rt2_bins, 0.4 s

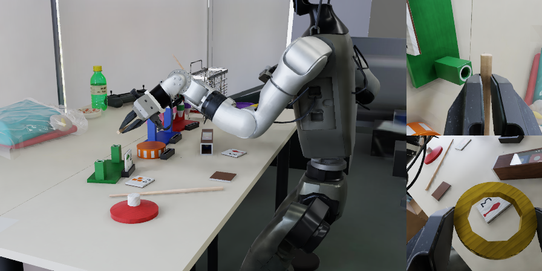R 162 -104 107, 53 80 -29, 61 -60 -52, 55. L 416 194 97, 70 30 -65, 67 5 74, 7. Camera -159 1178 400, 34 -90 -27, -93 -35 0

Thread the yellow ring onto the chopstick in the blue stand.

0 146 127 135 170 157 107 119 128 128 128 128 128 128 255
